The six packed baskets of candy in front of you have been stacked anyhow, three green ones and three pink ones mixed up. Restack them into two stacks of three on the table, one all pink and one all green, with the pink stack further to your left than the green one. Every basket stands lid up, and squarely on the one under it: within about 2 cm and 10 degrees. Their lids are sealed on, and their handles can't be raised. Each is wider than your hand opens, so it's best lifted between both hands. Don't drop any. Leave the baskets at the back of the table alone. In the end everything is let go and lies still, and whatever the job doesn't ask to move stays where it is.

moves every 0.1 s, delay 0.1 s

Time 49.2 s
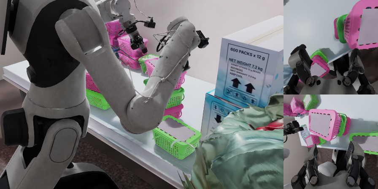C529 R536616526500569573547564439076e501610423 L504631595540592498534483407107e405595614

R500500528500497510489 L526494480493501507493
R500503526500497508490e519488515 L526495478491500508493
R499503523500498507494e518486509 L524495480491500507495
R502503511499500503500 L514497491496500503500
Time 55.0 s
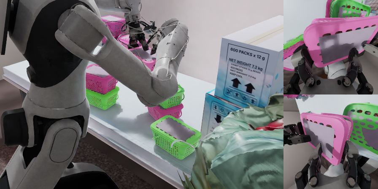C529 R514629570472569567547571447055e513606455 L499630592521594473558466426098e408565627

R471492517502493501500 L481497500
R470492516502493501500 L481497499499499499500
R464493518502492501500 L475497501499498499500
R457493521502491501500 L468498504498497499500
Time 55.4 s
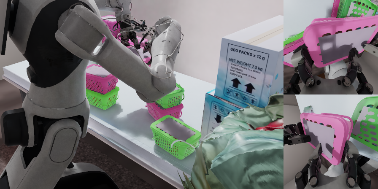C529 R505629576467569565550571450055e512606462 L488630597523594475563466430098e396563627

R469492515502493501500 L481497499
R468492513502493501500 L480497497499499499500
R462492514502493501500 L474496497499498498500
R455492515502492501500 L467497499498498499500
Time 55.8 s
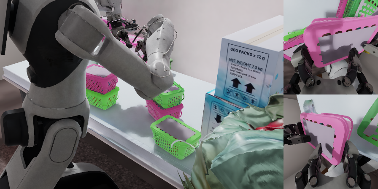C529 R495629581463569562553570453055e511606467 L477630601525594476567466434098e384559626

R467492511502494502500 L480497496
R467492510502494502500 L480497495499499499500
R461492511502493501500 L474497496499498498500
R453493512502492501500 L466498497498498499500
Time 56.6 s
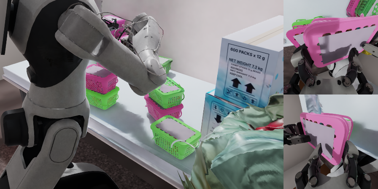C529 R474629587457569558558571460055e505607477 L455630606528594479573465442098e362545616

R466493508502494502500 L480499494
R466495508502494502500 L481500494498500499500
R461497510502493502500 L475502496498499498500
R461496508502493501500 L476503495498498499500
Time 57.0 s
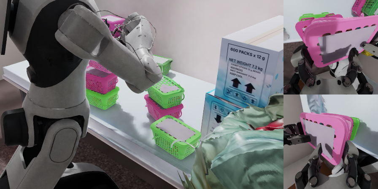C529 R464630591453569556560571463055e502607481 L443631608529594481576466445098e354538608

R467499507502494501500 L482506494498499499500
R469503507501494502500 L485509494498499498500
R476505504501495502500 L491512492
R483505502502497502500 L500512491
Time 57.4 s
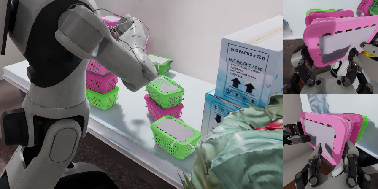C529 R455634593451569553562571466055e498608485 L434635610529594482579466449098e349533602

R491501499502498502500 L502507493498503499500
R494498496502497502500 L501503494498503499500
R500497493 L497501497498502498500
R506497491 L492501501
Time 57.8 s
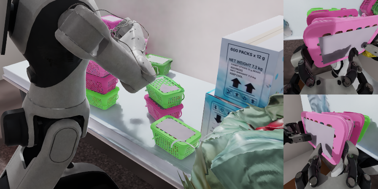C529 R454636593449568553562572468054e497609484 L432638610530594481578465448098e349533603

R510497491 L488500506
R513498491 L487500509
R509488494e502500497 L492490506
R504478498e502497503 L496480502
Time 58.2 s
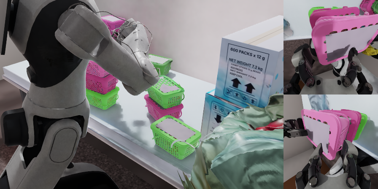C529 R458635589448567553562572469052e500609481 L429637611530593480577463448096e348531600

R500469501 L500471501e495488487
R500465501 L501468500e495487485
R500477501 L500481501
R500491501 L501494501
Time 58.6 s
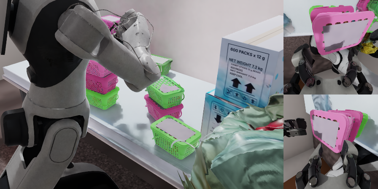C529 R458624589448567553562573469052e501607483 L428626612530593480577463448096e346528595

hold
hold
R509499492499502498514 L511499495499502499494
R518498485499504497500 L521499492499504497494
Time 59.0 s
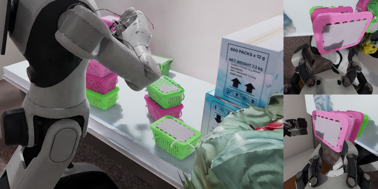C529 R459623588448567553562572469054e502606482 L429626612531593480577463448095e346528595

R526498481500504496500 L531498490499506495487
R530499479500504496492 L535498489499506495490
R529499480499505496491 L534498490499506495494
R528498481499505496500 L534499491498506495491
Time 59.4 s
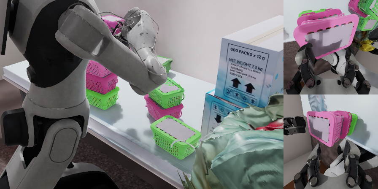C529 R469623581455570555563569465060e507606475 L441625607534591476571458443082e350533602

R528498481500504496504 L535499491498506495492
R529499480500504496500 L536498491499506495495
R528499480499504496508e515491476 L536498491499506495493
R528498480499505496505e515489477 L537498491498506495494
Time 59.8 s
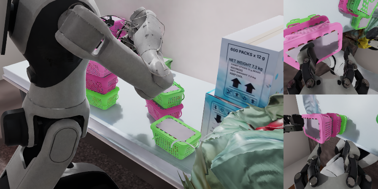C529 R480623573462573557565565460061e511605466 L454625603538588470563452439073e357540611

R529498481499505496500 L536498491498506495500
R527499481499504496506 L536498491498506495494
R526499482499504496506 L536499491498506495495
R526498482499504497500 L536499491498505495500
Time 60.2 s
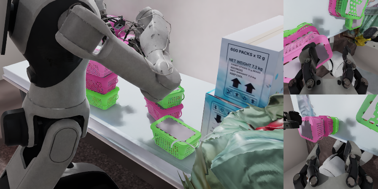C529 R491623565469575558565561455068e516602457 L469624599541584464554446435065e366549619

R526498482498504497508 L536498490498505496495
R526498483498504496507e509487481 L536498490498506496500
R525498483499504496505e509487481 L536498490498506495500
R526499483498504496509 L536498491498506495500
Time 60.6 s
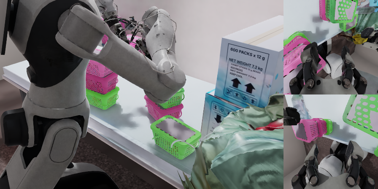C529 R501623558476578558565557450077e519599450 L483624594543580458545441433060e378557624

R525499484498504497508 L536498490497506496500
R525498485499504497505 L536498490497505496500
R524501484499504497509 L536500490498505496494
R523503484498504497509 L536502490497506496494
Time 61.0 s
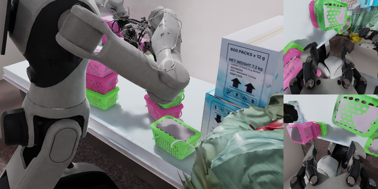C529 R511623552483580557565553445086e521595443 L498623590544576452536436432058e391564627

R523504485498504497505e504489485 L535504490497506496500e534522497
R522510487498503497509e502491486 L532512491498505497500e532523495
R522517487498503497508 L531517490497504497500
R519521488498503498505 L528520491497504497500
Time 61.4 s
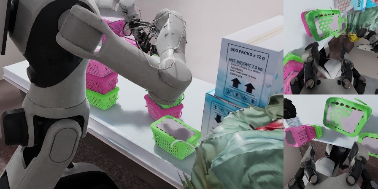C529 R520626547489582556564549441098e521593437 L512626586544572446526432431054e404572626

R513527491498503499500 L519527494498503498500
R507529495 L510530497
R502527496 L505529499
R503522497 L504523499499501500500
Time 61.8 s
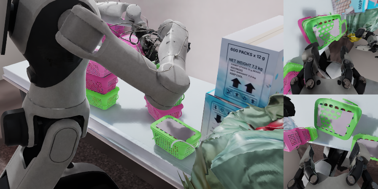C529 R525636544492583555563547438100e519595434 L519635584544569443522430432054e412578623

R502514498 L502515499
R501511498 L500512500
R500511499 L500511500
R500512499 L499512499
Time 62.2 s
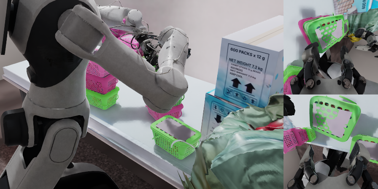C529 R525642543492583555563547438100e518597433 L520641583543569442521429432054e414580622

R500509500 L499511499
R500507500 L500509500
R500506500 L500508500
R500506500 L500507500
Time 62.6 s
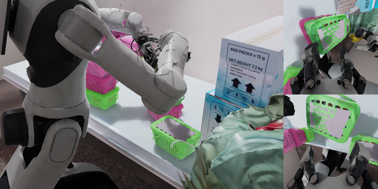C529 R525645543492584554563547438100e517598433 L520644583543569442521429432054e414581621

R500506500 L499507500
R499505500 L499507500
R499503500 L499505499
L500503499
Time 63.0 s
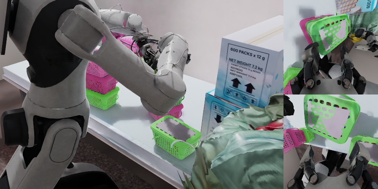C529 R525647543492584554563547438100e517598433 L519646583543569442521429432054e415582621

hold
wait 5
R500513501 L499513502
R499526501500501499500 L498525503
R497532500 L497532501
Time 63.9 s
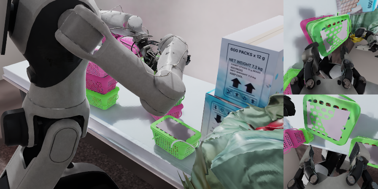C529 R526649544492583555563547438100e516599433 L520648584544569442521429432054e415583620

R497530500 L498530499
R497521503 L501522496
R496514505 L503514493
R495506509 L505505489
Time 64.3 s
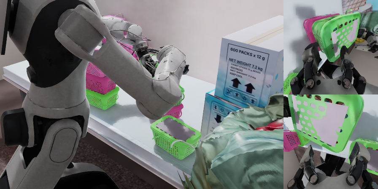C529 R525661544493584554563546437100e514603434 L519660583543569442521430432054e417587618

R495502510 L505501488
R495499512 L505499487
R496498512 L506498485
R497491508 L504491488
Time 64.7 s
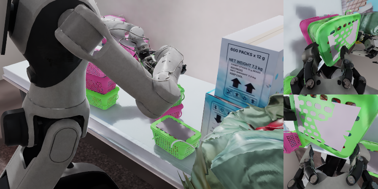C529 R523662548493584554562546437101e513604438 L521661580543570443522430432054e419588617

R496483507 L503483487
R495474507 L503473489
R496467507 L504465490498502498500
R497476506 L504473489498502498500e498499501
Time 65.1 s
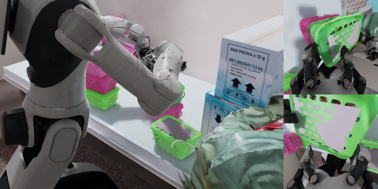C529 R523657549494585553561545435103e514603439 L521657579543571444525431431055e418587617

R497488505e499502503 L504484489498502498500e500504498
R495495504e497504503 L502492488498502498500
R494495505 L502493489498502498500
R494495505 L502493489498502499500
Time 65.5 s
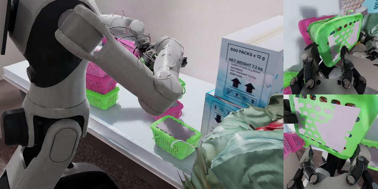C529 R523654549494585553562545435103e515603439 L522654579543571444524431431055e417587618

R495495505 L503492489498502499500
R495494505 L503492489498502498500
R495494505 L503492489498502498500
R495495505 L503492489498502498500
